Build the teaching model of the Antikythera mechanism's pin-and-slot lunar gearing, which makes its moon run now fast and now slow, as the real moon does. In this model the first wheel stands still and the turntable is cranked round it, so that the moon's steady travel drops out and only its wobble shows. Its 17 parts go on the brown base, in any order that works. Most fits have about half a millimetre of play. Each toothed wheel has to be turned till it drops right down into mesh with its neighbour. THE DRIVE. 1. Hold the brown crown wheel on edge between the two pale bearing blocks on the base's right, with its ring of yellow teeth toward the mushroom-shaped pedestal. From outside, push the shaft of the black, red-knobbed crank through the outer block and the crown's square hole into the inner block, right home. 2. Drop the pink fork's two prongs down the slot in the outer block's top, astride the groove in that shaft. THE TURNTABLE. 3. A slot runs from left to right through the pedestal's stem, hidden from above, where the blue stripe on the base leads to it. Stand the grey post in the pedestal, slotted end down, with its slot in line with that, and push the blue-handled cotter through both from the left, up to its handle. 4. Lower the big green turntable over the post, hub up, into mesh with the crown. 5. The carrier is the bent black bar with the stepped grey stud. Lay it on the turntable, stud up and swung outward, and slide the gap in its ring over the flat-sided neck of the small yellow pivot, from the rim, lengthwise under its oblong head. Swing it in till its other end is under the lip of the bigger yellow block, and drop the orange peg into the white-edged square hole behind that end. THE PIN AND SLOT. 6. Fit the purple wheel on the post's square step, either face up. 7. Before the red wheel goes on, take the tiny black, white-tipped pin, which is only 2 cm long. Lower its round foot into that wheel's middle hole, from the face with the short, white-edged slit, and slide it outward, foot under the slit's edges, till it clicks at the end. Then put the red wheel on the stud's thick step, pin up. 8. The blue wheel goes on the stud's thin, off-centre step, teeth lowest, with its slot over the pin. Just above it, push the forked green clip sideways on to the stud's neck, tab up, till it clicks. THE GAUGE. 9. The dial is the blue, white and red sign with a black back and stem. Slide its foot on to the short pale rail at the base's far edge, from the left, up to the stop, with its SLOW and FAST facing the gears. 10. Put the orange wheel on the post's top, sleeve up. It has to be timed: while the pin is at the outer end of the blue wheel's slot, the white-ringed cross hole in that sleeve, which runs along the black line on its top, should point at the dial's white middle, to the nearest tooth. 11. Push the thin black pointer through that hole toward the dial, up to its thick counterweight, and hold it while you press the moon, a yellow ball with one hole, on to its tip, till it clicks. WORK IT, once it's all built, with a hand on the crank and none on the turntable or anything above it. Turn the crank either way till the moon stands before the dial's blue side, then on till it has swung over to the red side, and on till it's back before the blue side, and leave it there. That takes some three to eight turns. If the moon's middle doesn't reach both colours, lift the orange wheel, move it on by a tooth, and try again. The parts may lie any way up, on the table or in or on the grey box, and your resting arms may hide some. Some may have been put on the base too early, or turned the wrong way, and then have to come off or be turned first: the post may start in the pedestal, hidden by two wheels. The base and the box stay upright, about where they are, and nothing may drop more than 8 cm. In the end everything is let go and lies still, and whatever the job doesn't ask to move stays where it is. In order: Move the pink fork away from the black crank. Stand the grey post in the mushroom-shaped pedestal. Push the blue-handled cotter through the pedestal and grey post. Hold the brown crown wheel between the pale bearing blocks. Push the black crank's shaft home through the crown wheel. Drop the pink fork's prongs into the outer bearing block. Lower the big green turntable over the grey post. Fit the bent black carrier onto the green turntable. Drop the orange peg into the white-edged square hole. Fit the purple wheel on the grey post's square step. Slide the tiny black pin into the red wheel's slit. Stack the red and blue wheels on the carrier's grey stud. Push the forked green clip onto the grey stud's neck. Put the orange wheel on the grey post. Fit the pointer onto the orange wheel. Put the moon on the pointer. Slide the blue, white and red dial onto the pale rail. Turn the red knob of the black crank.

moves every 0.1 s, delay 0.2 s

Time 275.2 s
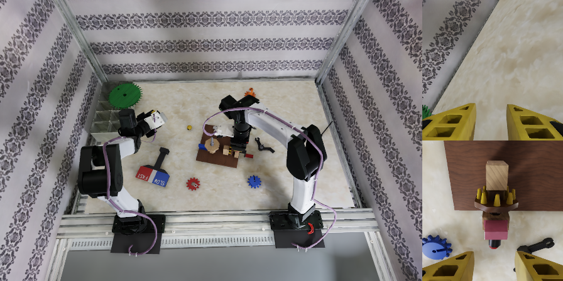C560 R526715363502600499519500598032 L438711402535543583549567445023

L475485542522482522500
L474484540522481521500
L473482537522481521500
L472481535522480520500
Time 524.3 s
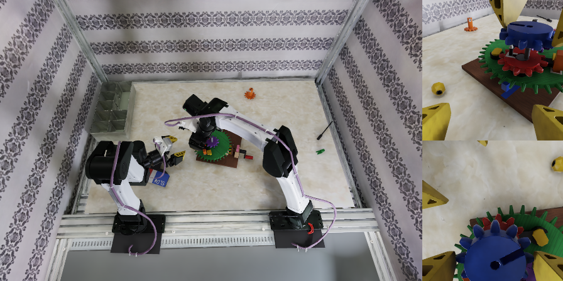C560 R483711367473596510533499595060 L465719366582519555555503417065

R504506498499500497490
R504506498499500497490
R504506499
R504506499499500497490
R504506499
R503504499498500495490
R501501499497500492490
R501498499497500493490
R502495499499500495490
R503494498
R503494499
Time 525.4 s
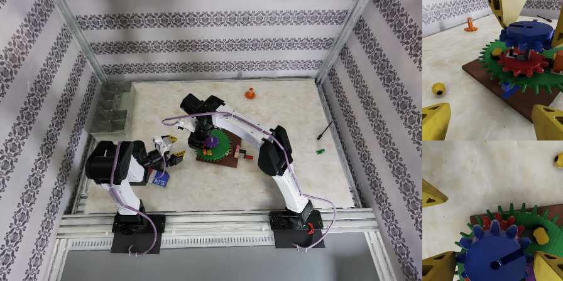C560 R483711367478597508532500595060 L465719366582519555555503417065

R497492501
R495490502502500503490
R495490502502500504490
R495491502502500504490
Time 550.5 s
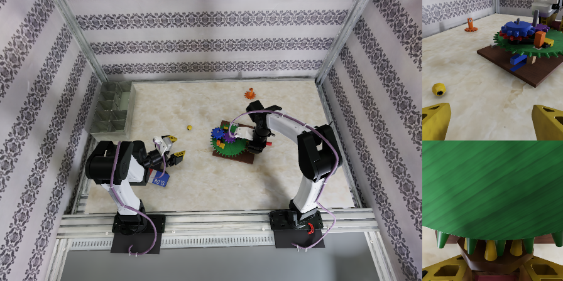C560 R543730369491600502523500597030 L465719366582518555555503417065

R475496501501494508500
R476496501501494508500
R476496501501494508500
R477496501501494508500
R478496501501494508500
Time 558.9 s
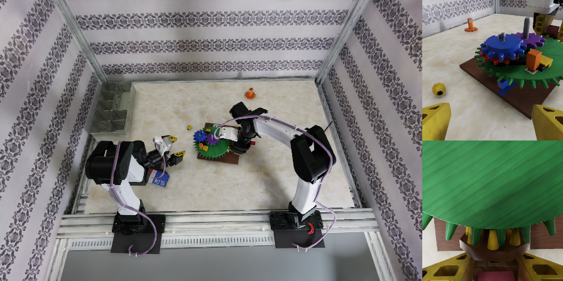C560 R524728368479598506517497598030 L465719366582518555555503417065

R508504496498501496490
R508504496498501497490
R507504496498501497490
R507504496498501497490
R507503496498501497490
R507503496498501497490
R507503496498501497490
R507503496498501497490
R507503496498501497490
R506503496498501497490
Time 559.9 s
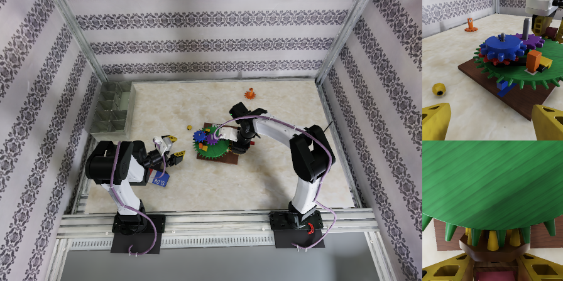C560 R524729368480598506517497598030 L465719366582518555555503417065

R506502496498501497490
R506502496498501497490
R506502496498501497490
R506502496498501497490
R506502496498501497490
R506502496498501497490
R506502496498501498490
R505502496498501498490
R505501496
R503501497
R503501497
R503501497
R503501497
R503501497
R503501497
R502501498
R502500498
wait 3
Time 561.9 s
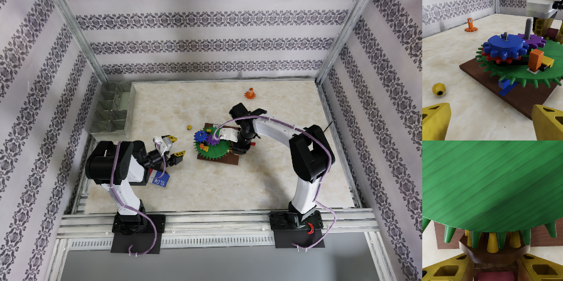C560 R525729367481598506518498598030 L465719366582518555555503417065

hold
R499499500500499500517
R499499500500499500517
R497499499499500502513
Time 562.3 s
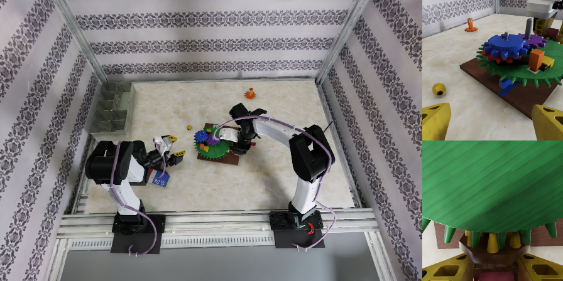C560 R526729368483598506518497598034 L465719366582518555555503417065

R491498499498500506500
R489498498498500507500
R489498498498500506500
R493490499498499506500
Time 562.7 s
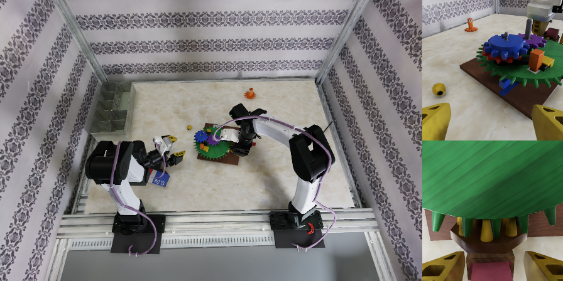C560 R528729368487599507517495598046 L465719366582518555555503417065

R497483499499498505500
R503469501499502503500
R509458501499505502500
R517464506500513501500
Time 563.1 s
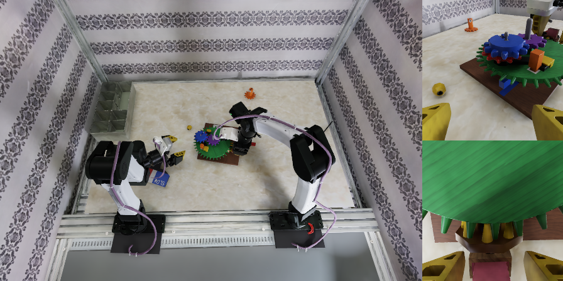C560 R527725368484598507517495599046 L465719366582518555555503417065

R524478507499520500500
R531493506497525498500
R534500508497528497500
R534499510499529496500
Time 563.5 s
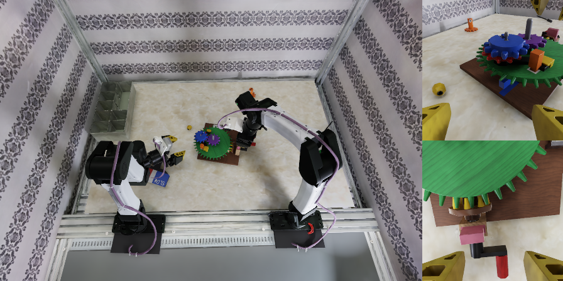C560 R531715372482598512530494595046 L465719366582518555555503417065

R535497511500529496500
R535496510501530496500
R536496510501530496500
R536496510502530496500
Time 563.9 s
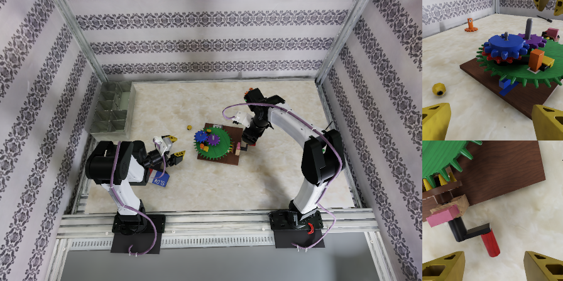C560 R540714376487598514554495584046 L465719366582518555555503417065

R537497509502530496500
R537497509503530496500
R537497508503530496500
R538499507503530496478
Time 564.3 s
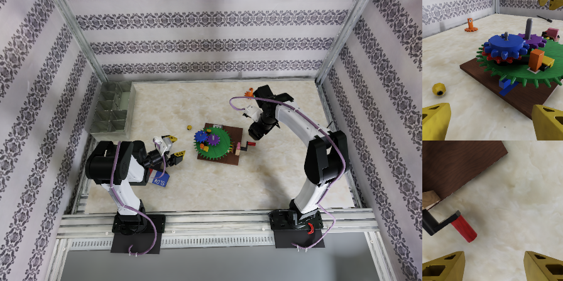C560 R550713379493598519574492567046 L465719366582518555555503417065

R538500506503531496478
R539502505504531496488
R539504503504531496500
R539506501504530497500
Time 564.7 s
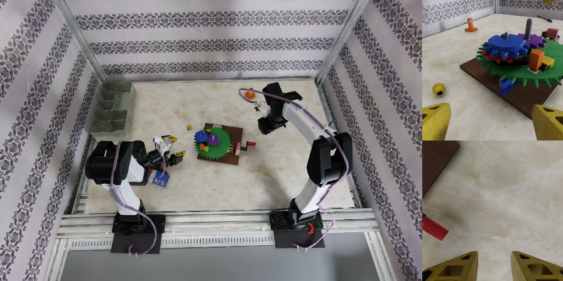C560 R559711382500597523589490544025 L465719366582518555555503417065

R539508502504530497500
R539509503505530496500
R539509504506530496500
R539509503507530496500
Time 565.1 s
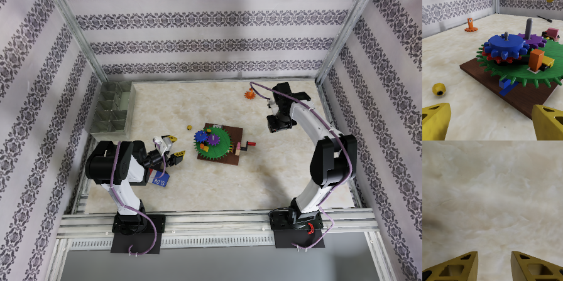C560 R570712383507597523598489518025 L465719366582518555555503417065

R539509502507531496500
R539510501508531496500
R539511501508530496500
R540512499508530495500
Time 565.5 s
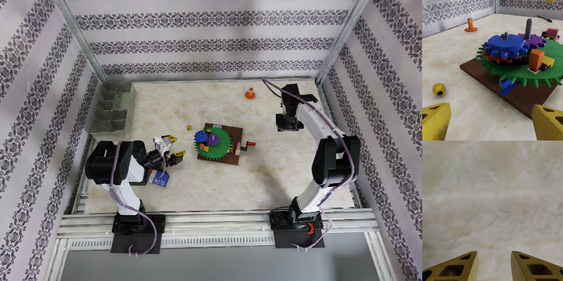C560 R581714383515596524598487487025 L465719366582518555555503417065

R540512499508530495500
R539513498509530495500
R539514497509530495500
R540514495510530495500
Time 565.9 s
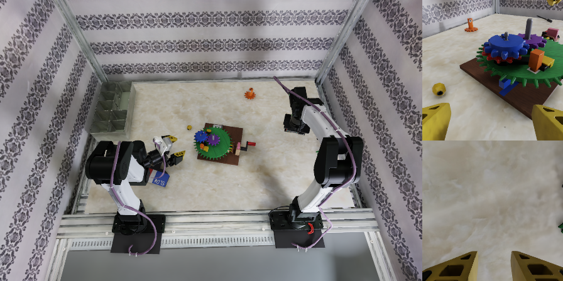C560 R590717382522595523593487464025 L465719366582518555555503417065

R540514494510530494500
R539514492510530494500
R538513492510530494500
R538513490510530493500
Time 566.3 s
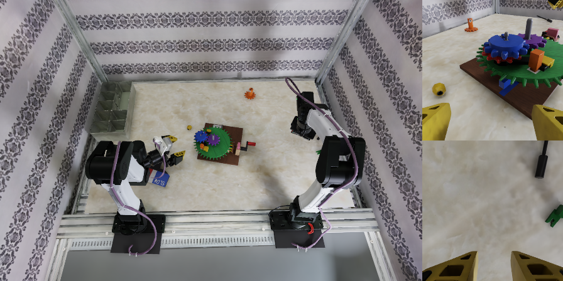C560 R599721380529593522580489440025 L465719366582518555555503417065

R539513488511530493500
R537513486510530493500
R534511486510527493500
R528507490509523493500
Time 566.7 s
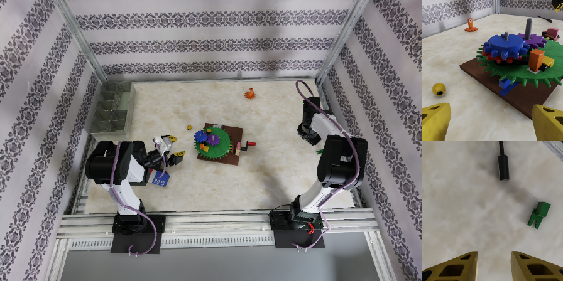C560 R609725376536591519561492421025 L465719366582518555555503417065

R524507490507519493500
R522506490506516493500
R520506489505514494500
R519506489504513494500
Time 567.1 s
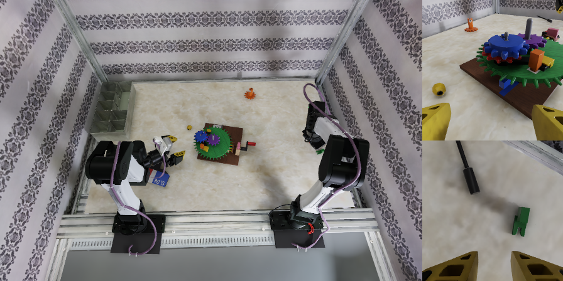C560 R614727374541589518546497411025 L465719366582518555555503417065

R517504491503511494500
R516505491503510494500
R515506489502510494500
R515507487501510494500
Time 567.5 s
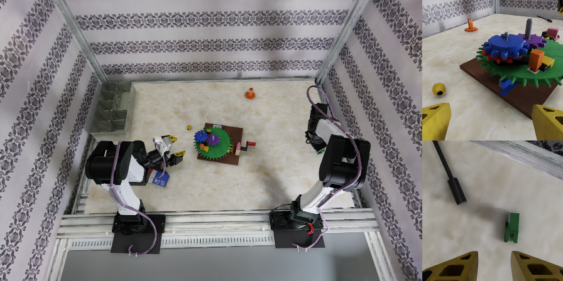C560 R617728373543588518539499408025 L465719366582518555555503417065

R513505490501508494500
R512503492501507495500
R510503493501505495500
R510503493500505495500
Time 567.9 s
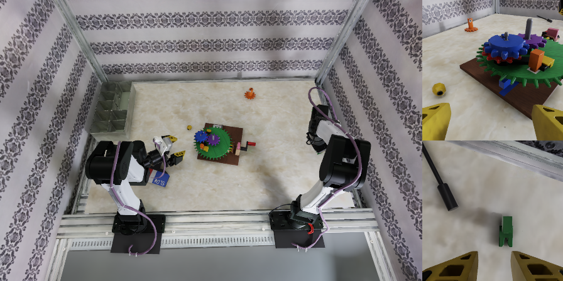C560 R618729371544588516535500406025 L465719366582518555555503417065

R509503493500505495500
R509503493500505495500
R508503494500504496500
R506501496500502497500
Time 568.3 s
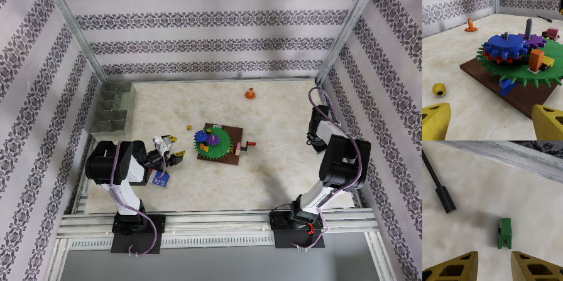C560 R619729371546587516533499406025 L465719366582518555555503417065

R503500499
hold
hold
hold
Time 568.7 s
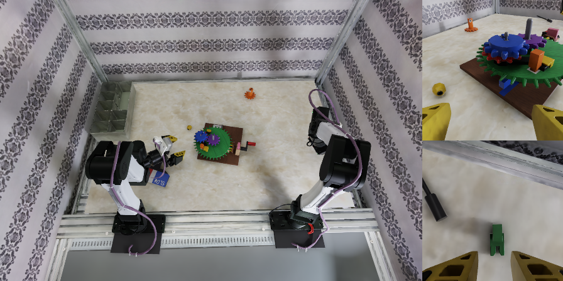C560 R621729370549586515531499405025 L465719366582518555555503417065

hold
R503508501
R506514502500498501500
R508518503500497501500
R507520503499497502500
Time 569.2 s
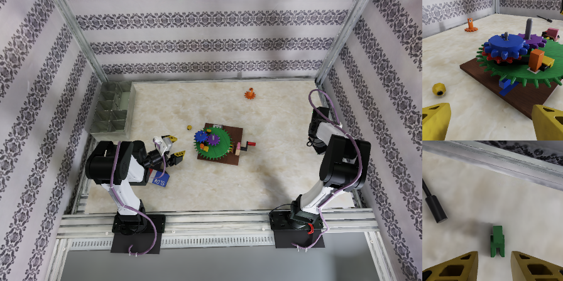C560 R622730370550585516530500405025 L465719366582518555555503417065

R504521503498496503500
R502522503497496503500
R500522501496496503500
R499520502496496504500
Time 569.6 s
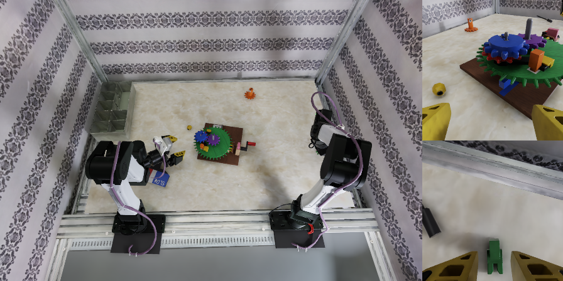C560 R625732370551584517530501405025 L465719366582518555555503417065

R499519501496496504500
R499520501497497504500
R498520501497497504500
R496518501497497504500
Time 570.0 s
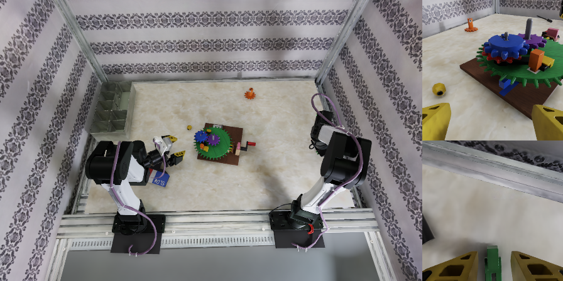C560 R626735370551584516530500405025 L465719366582518555555503417065

R496516501497497504500
R496514501497497504500
R495514500496497505500
R495514499496497505500
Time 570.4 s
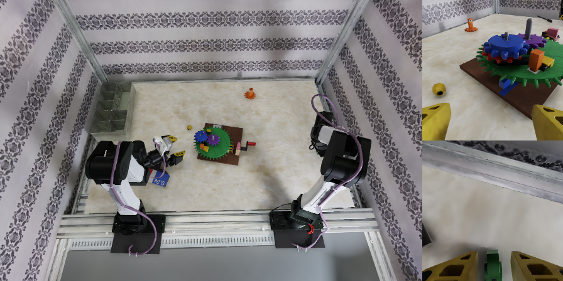C560 R627736370551584516530500405025 L465719366582518555555503417065

R496512500497497504500
R497506501499498503500
R498502502
hold
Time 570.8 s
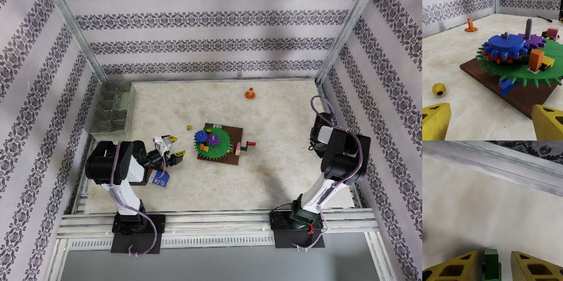C560 R626739370548586514532498405025 L465719366582518555555503417065

hold
hold
hold
hold
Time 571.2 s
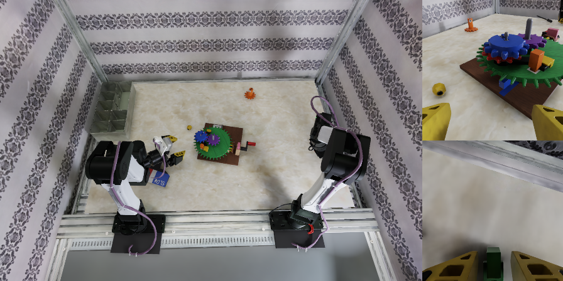C560 R625739370547587515533498406025 L465719366582518555555503417065

R502498501
R502497502501499499500
R502497502
R501497502
R501497502
R501497502
R501497502
R501497501
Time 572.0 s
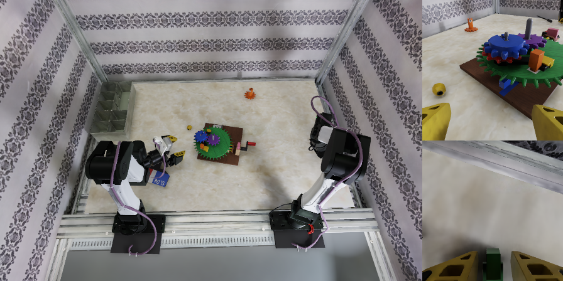C560 R626739370547587515534498406025 L465719366582518555555503417065

R501497501
R501497501
R500498500
R500498500
R500498501
R500498500
R500498500
R500498500
R500498500
R500498500
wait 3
